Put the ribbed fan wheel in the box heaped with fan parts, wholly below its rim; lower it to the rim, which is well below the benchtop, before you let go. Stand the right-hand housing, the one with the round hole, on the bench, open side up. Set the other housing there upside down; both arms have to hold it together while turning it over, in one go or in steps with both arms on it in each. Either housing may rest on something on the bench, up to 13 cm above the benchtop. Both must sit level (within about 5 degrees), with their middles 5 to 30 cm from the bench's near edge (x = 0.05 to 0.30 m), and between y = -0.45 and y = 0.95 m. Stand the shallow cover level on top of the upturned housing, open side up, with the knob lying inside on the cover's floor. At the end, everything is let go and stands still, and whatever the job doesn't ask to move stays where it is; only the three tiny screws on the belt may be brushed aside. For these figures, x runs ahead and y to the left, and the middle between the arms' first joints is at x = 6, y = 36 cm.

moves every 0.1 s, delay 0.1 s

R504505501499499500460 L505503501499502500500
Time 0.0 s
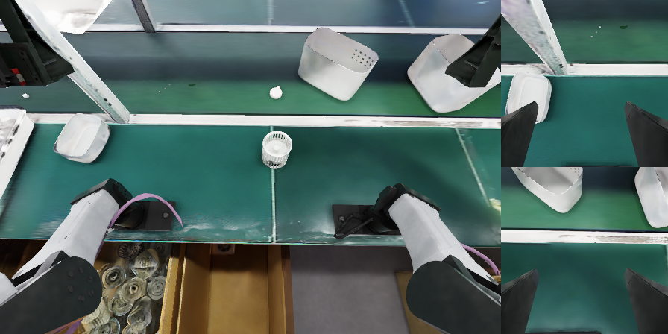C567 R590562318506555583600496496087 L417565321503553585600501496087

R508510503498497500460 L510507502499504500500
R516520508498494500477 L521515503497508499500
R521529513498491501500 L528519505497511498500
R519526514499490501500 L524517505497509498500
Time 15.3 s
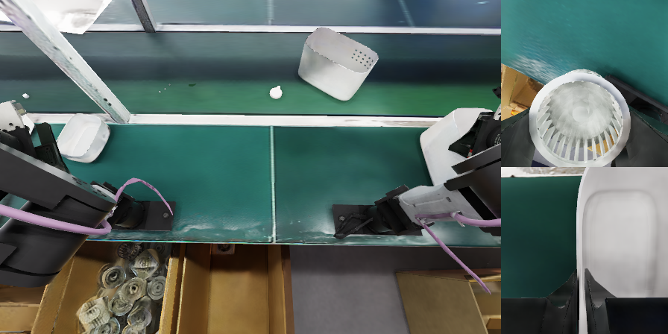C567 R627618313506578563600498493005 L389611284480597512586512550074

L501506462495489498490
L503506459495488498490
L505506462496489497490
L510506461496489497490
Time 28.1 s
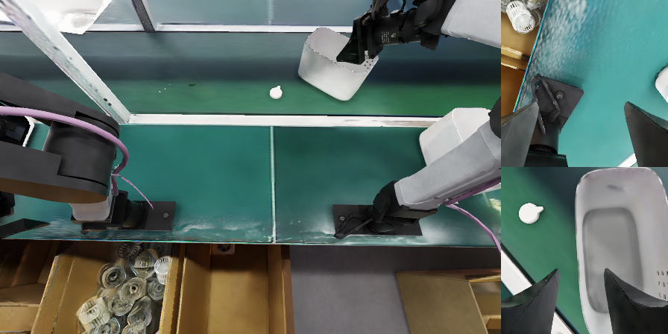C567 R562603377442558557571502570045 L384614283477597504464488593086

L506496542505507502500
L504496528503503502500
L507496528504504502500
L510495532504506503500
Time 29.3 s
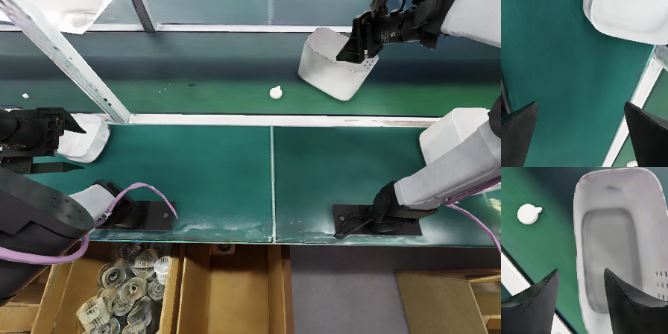C567 R562603378443558557571501570045 L399612312482596521492477597086

L531494527506508500500
L522494520506504500500
L524494516505504499500
L530494516505505499500
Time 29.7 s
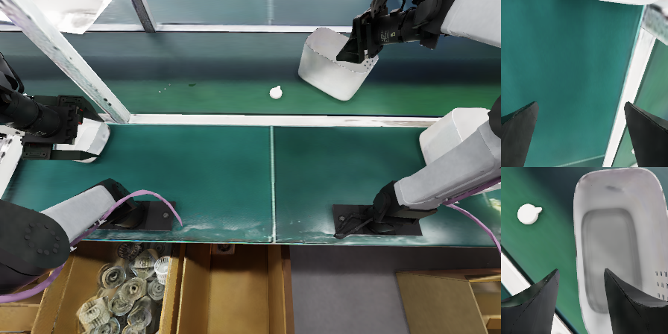C567 R562603378443558557571501570045 L410611320487595527503473596086

L537493518506508498500
L525494513505504499500
L526494509504504498500
L532494508504506497500
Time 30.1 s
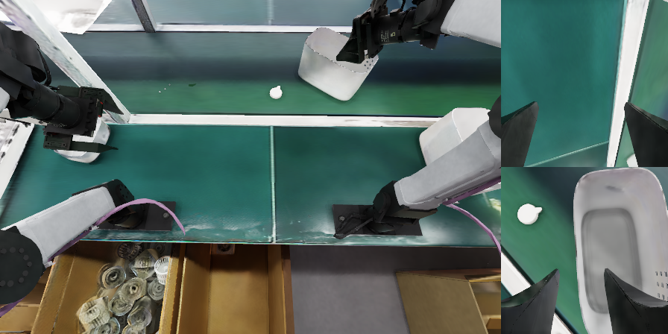C567 R562603378443558557571501570045 L420610323492595531510470595086

L537493508505507497500
L528493507505504497500
L524493504504503497500
L522494502504503498500
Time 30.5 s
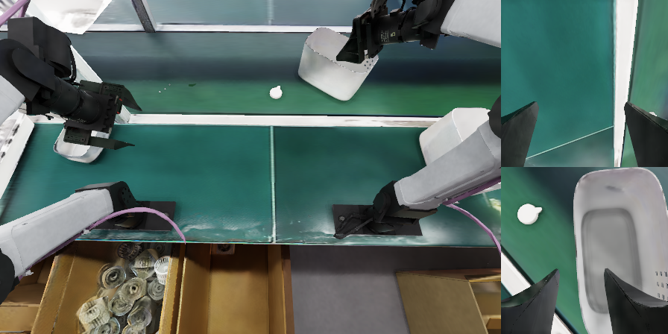C567 R562603378443558557571501570045 L430610325498594533518468593086

L522494501504504498500
L519494501504503498500
L515495500503502498500
L512495500503502499500
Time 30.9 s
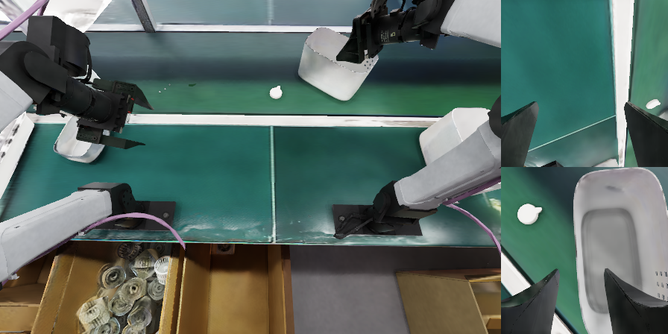C567 R562603378443558557571501570045 L437609325503594534522466591086

L510495500503501499500
L509495500503502499500
L508495500503502499500
L509495500503502499500
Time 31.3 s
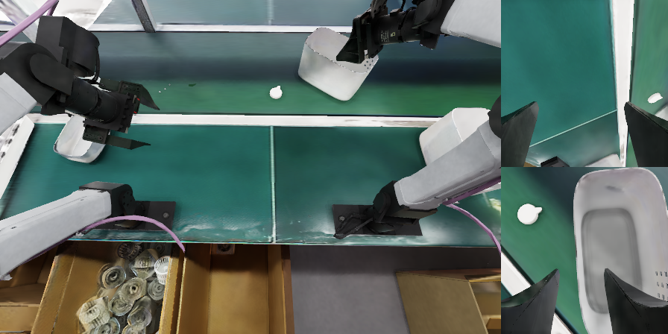C567 R562603378443558557571501570045 L440609325505594534523465591086

L507495500503502499500
L505496500
L503496501
L502496500
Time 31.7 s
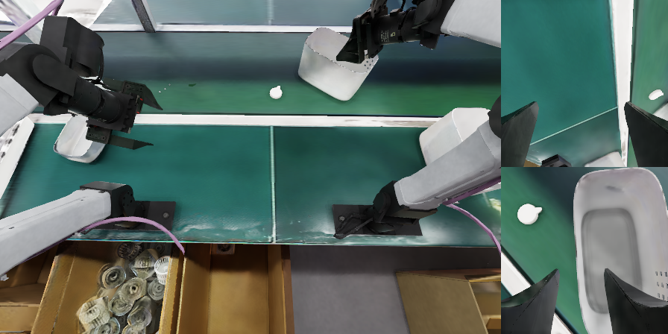C567 R562603378443558557571501570045 L442608325506594535524465591086

L501496500
L501496500
L501497500
hold
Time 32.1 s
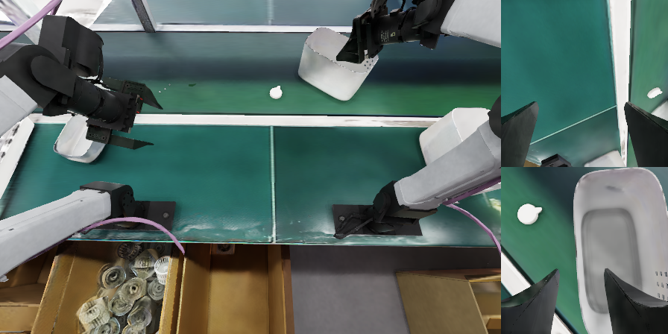C567 R562603378443558557571501570045 L442608325506593536524463590086

hold
hold
hold
R499504501499499498500
R497508502497498497500
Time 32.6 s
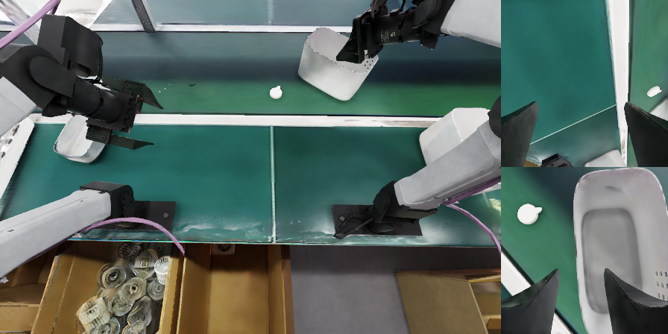C567 R562603378442559557571502570045 L442607325506593537524463590086

R493519504494496493500
R493526506493495490500
R496523506494496490500
R499520506496498489500
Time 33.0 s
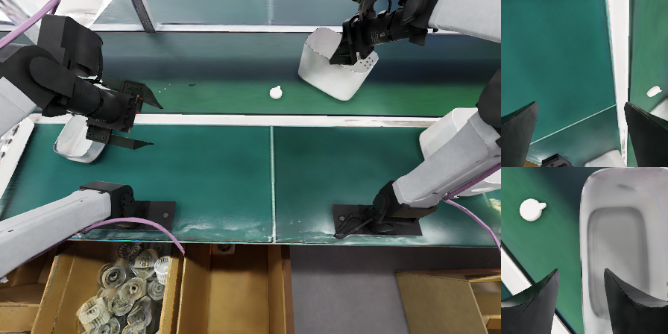C567 R558609379443566549567504574045 L443607325506593537524463590086

R500516506497499490500
R499516505497500490500
R501516503496500491500
R502513502497501492500
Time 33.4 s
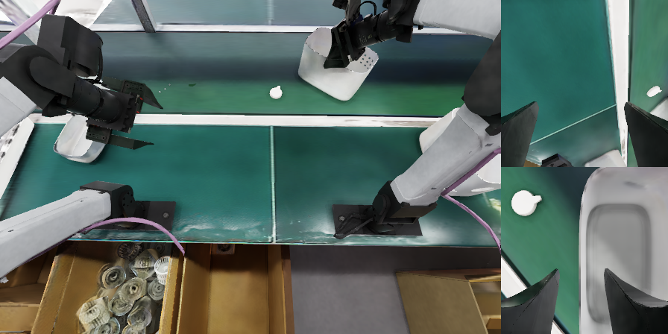C567 R556614381447572545566501575045 L443607325506593537524463590086

R503510502498501494500
R503510501498501494500
R502510502497501494500
R501512501497500494500
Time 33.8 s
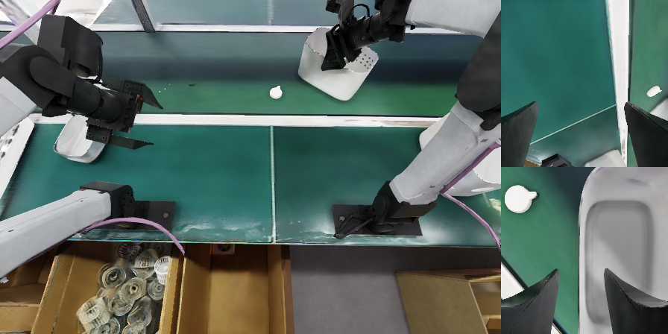C567 R555616382450575544566500575045 L443607325506593537524463590086

R502509501497500495500
R504507499498501496500
R505504499499501497500
R504503499
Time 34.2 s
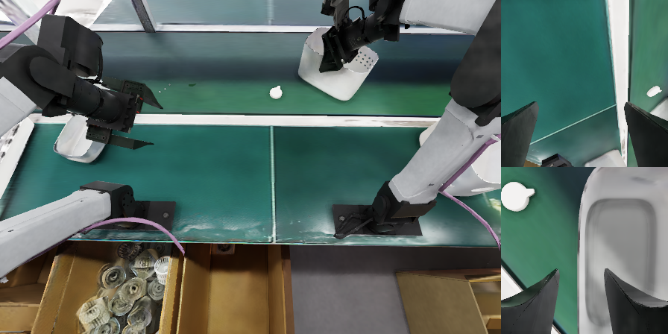C567 R555617382452576543566500575045 L443607325506593537524463590086

R504503499
R504503499
R503502499
R502502499
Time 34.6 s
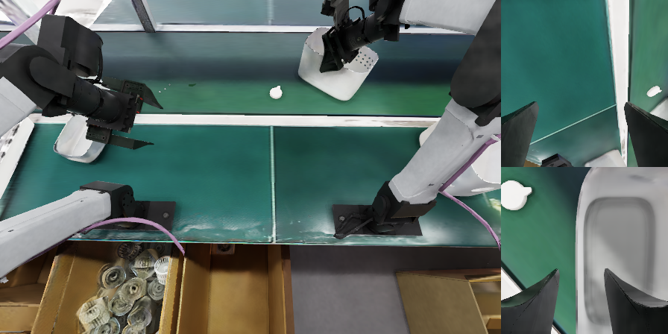C567 R556617382453577543566499575045 L443607325506593537524463590086

R502501499
hold
hold
hold
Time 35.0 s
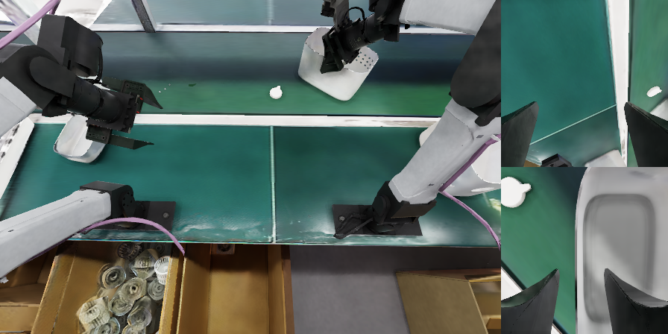C567 R556618382453578543566499575045 L442607325506593537524463590086

R500500500500500500460
R500500500500500500460
R500500500500500500475
R500501500500500500495
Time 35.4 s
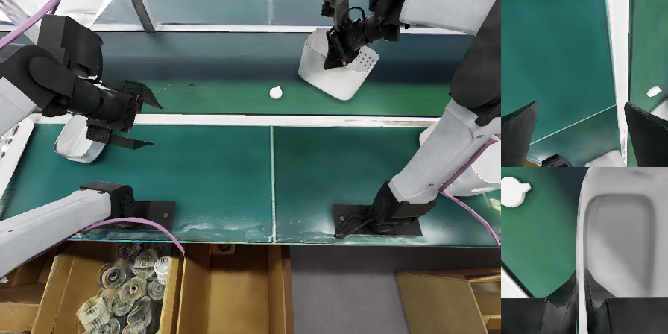C567 R556617382454578543566498575005 L442607325506593537524463590086

R500501499500500500495
R500501499500500500495
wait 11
R500496499
R499490499
R498482499499502500495
R497473500500505500495
R494472502501511500495
R492473503502517500495
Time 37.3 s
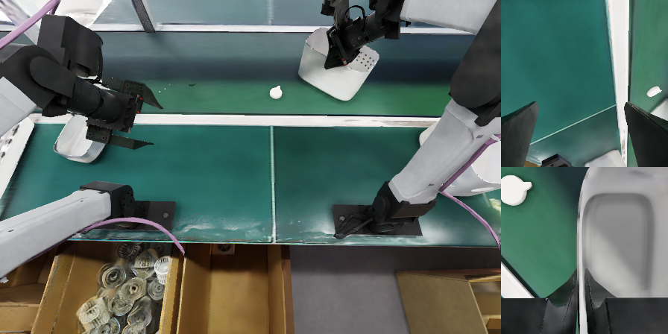C567 R556617381456579542568499573005 L442607325506593537524463590086

R490475505503523500495
R491478507504527500495
R491479507503530500495
R493479509503532500495
